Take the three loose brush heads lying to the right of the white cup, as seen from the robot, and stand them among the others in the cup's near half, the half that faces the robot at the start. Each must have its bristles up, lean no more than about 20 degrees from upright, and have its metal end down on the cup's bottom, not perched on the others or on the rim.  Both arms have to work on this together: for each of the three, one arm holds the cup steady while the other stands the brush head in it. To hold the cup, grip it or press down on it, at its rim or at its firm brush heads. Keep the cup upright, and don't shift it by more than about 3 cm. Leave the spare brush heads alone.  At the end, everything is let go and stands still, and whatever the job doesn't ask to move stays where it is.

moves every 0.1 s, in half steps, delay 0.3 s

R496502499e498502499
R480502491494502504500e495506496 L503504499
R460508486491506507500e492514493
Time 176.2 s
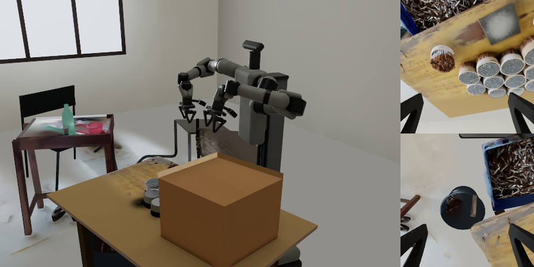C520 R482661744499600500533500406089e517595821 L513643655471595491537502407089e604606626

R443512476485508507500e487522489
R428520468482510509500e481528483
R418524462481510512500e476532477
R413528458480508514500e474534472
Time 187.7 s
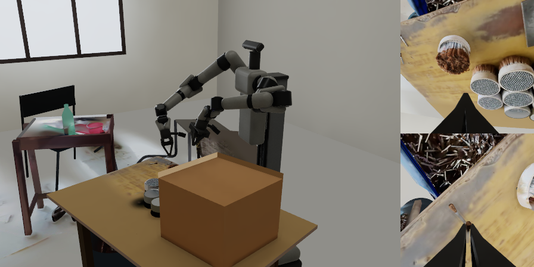C520 R459696699519592466508464407005e495612775 L491664656465594504543520412000e587596622

R508492484497514484496 L477518494
R509492482495516483496 L480526497504498501500
R508492484496512486496 L484524498e469474504
R509494486496512486496 L482522498503498503500e466470505
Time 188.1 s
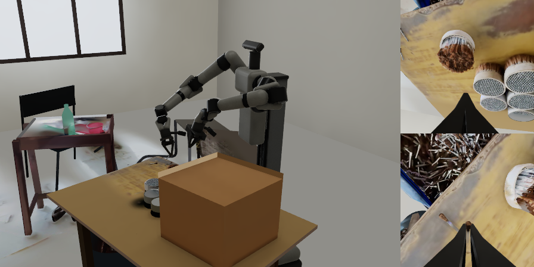C520 R461695697526589461496461408005e495613774 L487667656464593505544522413000e582593622

R510492484497514484496 L477516498501500504500
R512492483495516483496 L473514499502498505500
R509492486496512486496 L476514496
R513494488496512486496 L481522500504498501500e462478510
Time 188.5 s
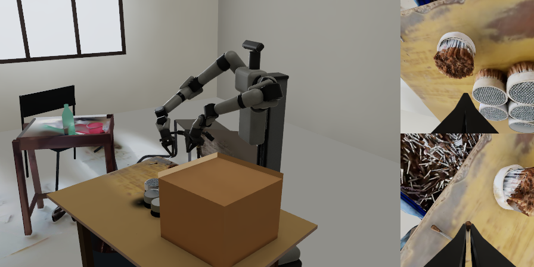C520 R463694693531585456483460410005e495614774 L484673656464593508546525415000e576590622

R510496489497514484496 L478520501e455472512
R513496488497514484496 L476520496504498501500
R512498489498512487496 L477514498
R512496489497510484496 L483520500504496501500e464486513
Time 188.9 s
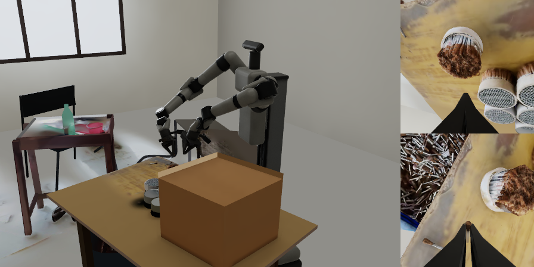C520 R465692690535580450469459414005e495615774 L480677656461592510546528416000e570588624

R512496489495512483496 L482524502506498502500e458480517
R511496487495516483496 L479522499
R509494486496514486496 L478514496503498503500
R511494487496512486496 L483520500504496501500
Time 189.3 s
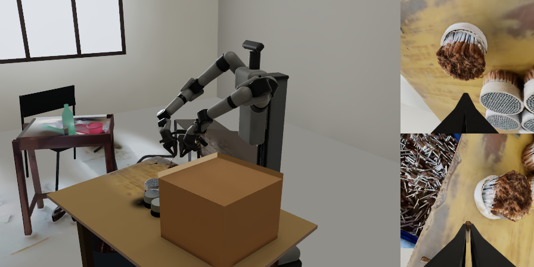C520 R468692687539574446458462418005e496617775 L477681656460591512547531417000e564586626

R511496487495514483496 L483526500506496502500e464496517
R512498485495514483496 L478524501505498504500e459494519
R510498489496512486496 L484520498
R511496487496514486496 L482516498503498503500
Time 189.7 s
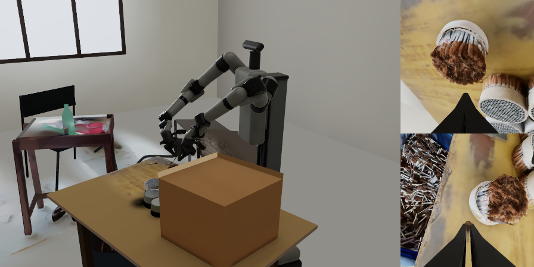C520 R469691684541569440446465423005e497618776 L473685656459590513548534419000e559586628

R510494484495516483496 L487520502506496502500
R509496486495516485496 L487522500504496501500
R508498488496514486496 L487518500504498501500e477506511
R503496492496508492496 L487508502e481498512
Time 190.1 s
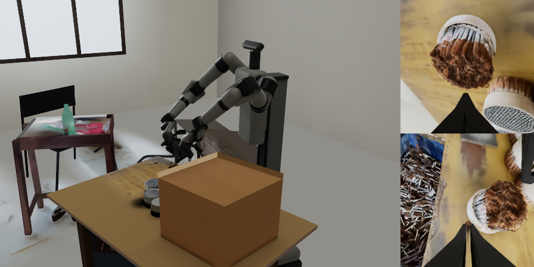C520 R472691681542563435436470429005e498620777 L470689656458589515548536420000e553587630

R503496491496510492496 L491504501
R505496487494512487496 L492504493
R507496486495514485496 L491506495501496503500
R506498489496514486496 L493508495
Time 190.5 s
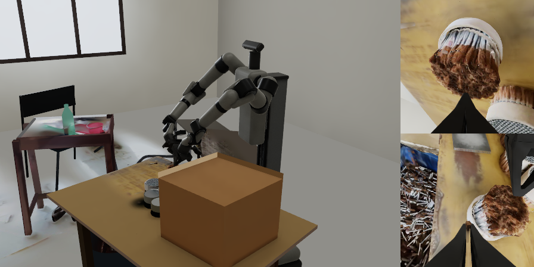C520 R474691680543558431429475435005e498622778 L469692657457589517548538421000e550589632

R502492488496510492496 L496506499
R501496492495512490496 L496502499
R503500492496514486496 L494502498
R503500492495516483496 L496506501
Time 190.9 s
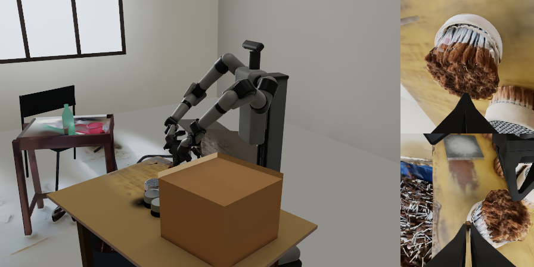C520 R475691677542553426422480441005e499624778 L468693656456588517549539422000e550590632

R501498492496514486496 L496506499
R500498494496516488496 L498504499
R498496493494516487496 L498502499
R502498494495516485496 L498504499
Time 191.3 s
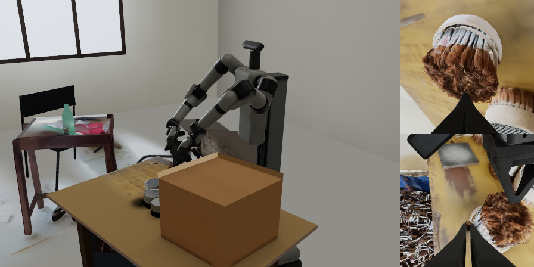C520 R477691676541547422416487448005e500625779 L468694656457588517549539422000e549590632

R500500494497516484496 L502506501e492496504
R498496493498512489496 L504506499e492496504
R498496493496510492496 L506508500
R498496493498510495496 L504506499
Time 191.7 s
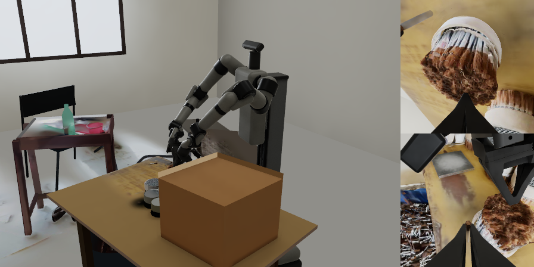C520 R478691674538541417410495456005e502628780 L468695656456588517549539422000e549591632

R497498497499506497496 L504506499
R496498499 L504504499
R496498501 L503504499
R496496499 L504504499
